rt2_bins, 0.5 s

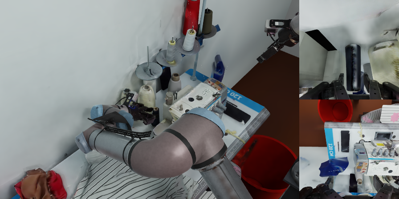R 369 -369 422, 47 -2 -88, -2 100 -3, 88. L 682 -77 87, -23 -85 -47, 96 -27 0, 47. Camera 86 574 1038, 49 -52 -70, -72 -69 0

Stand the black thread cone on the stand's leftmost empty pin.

0 128 128 128 128 128 128 0 128 128 128 129 129 128 254
